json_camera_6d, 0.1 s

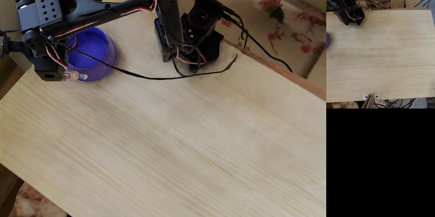R -162 -66 570, -3 27 96, 1 96 -27, 13. Camera 593, 0 -28 -96
{"arm": {"position": [-0.162, -0.066, 0.570], "rotation": [1.000, -0.004, 0.030, 0.012, 0.962, -0.274], "gripper": 0.013}}

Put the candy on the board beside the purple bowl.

{"arm": {"position": [-0.173, -0.035, 0.568], "rotation": [0.999, -0.040, 0.035, 0.049, 0.960, -0.275], "gripper": 0.000}}
